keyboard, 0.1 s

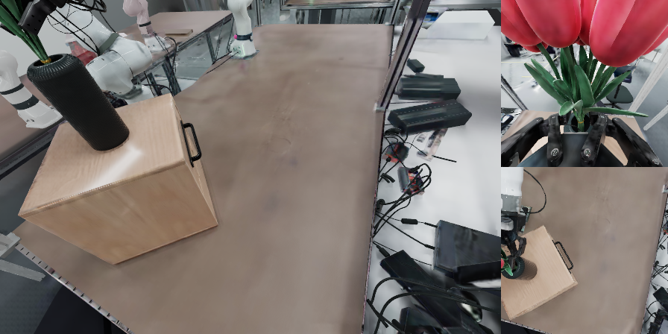R -406 63 424, -33 48 -81, -93 0 38, 37. Camera 652, -9 74 66, 99 12 0

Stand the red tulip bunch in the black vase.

> f10 x37
